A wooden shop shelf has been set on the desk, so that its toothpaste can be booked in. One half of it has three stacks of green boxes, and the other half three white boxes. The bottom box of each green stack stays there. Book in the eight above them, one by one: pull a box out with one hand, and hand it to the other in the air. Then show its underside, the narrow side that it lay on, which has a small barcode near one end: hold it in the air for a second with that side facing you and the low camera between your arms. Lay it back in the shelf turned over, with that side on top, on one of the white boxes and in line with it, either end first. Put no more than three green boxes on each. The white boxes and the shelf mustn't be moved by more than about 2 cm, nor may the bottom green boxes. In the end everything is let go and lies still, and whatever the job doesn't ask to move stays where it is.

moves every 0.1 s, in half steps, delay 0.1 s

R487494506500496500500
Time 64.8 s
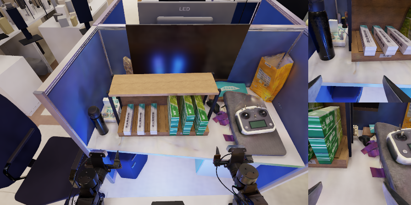C548 R588679335502526596600495500088 L444679330510523597599494491088

R474488511500494500500
R458470518505492502494
R449456524508492503494
R442454527509494505494
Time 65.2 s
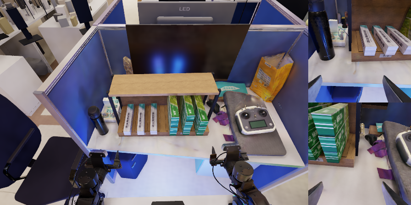C548 R580678337495529595600494508083 L444679330510523597599494491088

R440454528509494505500
R458460523509498505500
R456462524509498505500
R445464524509498505500
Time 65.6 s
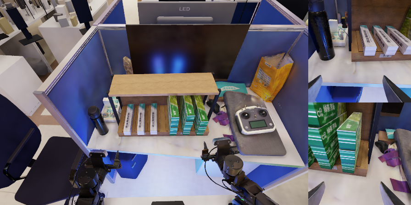C548 R569673341490528596599494512080 L444679330510523597599494491088

R449464522509498505500
R449462524509500507493
R441464525508502508493
R450468521507502506500
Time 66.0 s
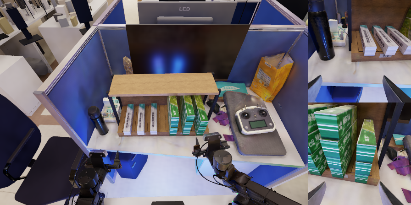C548 R557669345487526596599494516074 L444679330510523597599494491088

R452468521509504507500
R444470522509504505500
R440470524509504507494
R446470521510506509494
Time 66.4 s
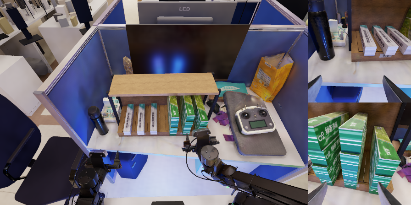C548 R546665349487522597599494515071 L444679330510523597599494491088

R453474518509508507494
R459476516509508507500
R465480515509510507495
R467480514509510505500
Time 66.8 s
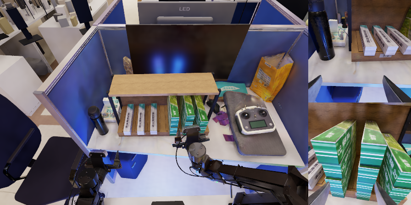C548 R537663353489518598599495512064 L444679330510523597599494491088

R470482511509510505495
R474484509509508505500
R487488506506506504500
R487486506506506504500
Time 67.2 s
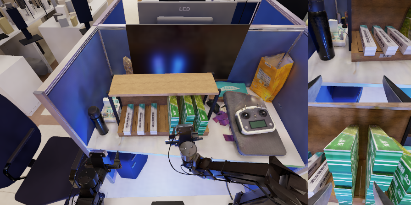C548 R532661354493514599600496508059 L444679330510523597599494491088

R485488506506506504500
R489490505503506503500
R491490504503506503500
R489490505503504503500
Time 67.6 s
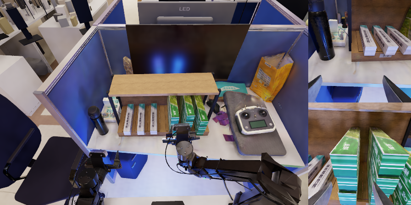C548 R529660356496512599600497505059 L444679330510523597599494491088

R489494505
R489490505503504503500
R488490503503504501500
R492490501
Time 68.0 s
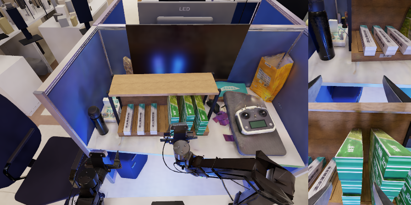C548 R527660356497511599600497504059 L444679330510523597599494491088

R497492499
R502496499
hold
hold
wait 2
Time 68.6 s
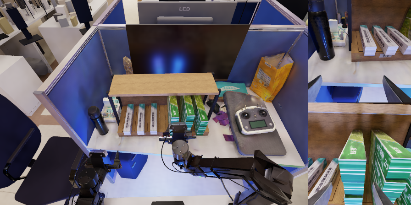C548 R526659356497511599600497503059 L444679330510523597599494491088

hold
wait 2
R497496514
R498494529502500504500
R496498545
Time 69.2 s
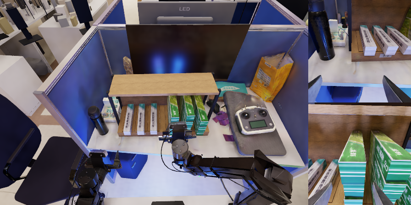C548 R526658359498510599600498502059 L444679330510523597599494491088

R493500555
R493500553
R496500545
R497502528
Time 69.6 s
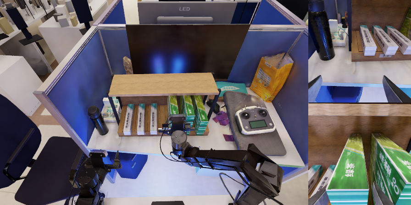C548 R526658369499510600600499502059 L444679330510523597599494491088

R496504517498498501492
R496504515497498499492
R497504514497498499469
R498506510497498499472
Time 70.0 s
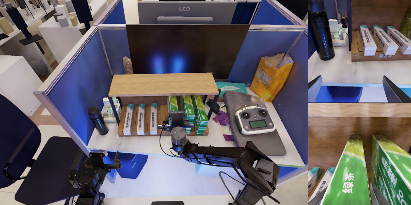C548 R526658372498510599600499502040 L444679330510523597599494491088

R497506503498498501485
R497506503498498501491
R498500501498498501492
R498492501498498501492
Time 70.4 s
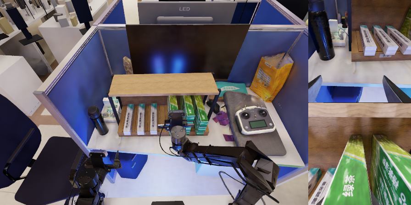C548 R526658372498510599600499502033 L444679330510523597599494491088

R498484496
R499478494
R499476494
R498476494
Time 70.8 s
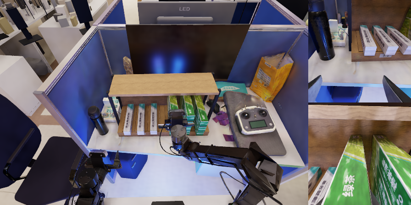C548 R526656371498513599600497503033 L444679330510523597599494491088

R498480496
R499482498504500505490
R500482500504502505490
R500482500504502505490
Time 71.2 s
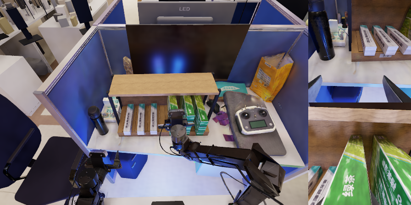C548 R526656371497513599600497503033 L444679330510523597599494491088

R500482500504502505490
R500484500504502505490
R502486499504500505490
R500488500
